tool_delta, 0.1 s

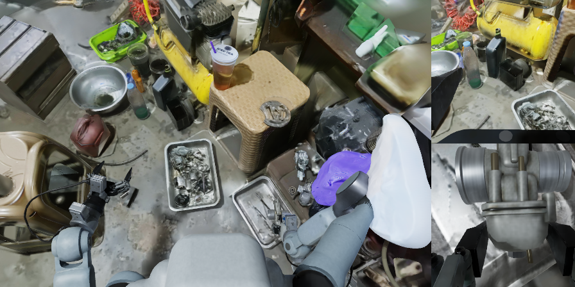R 308 1405 253, -1 91 41, 100 0 2, 50. L -335 953 377, 22 27 94, 97 0 -23, 101. Camera 1474, 1 90 43, 100 -1 0

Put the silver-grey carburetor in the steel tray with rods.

R495500512500500500457
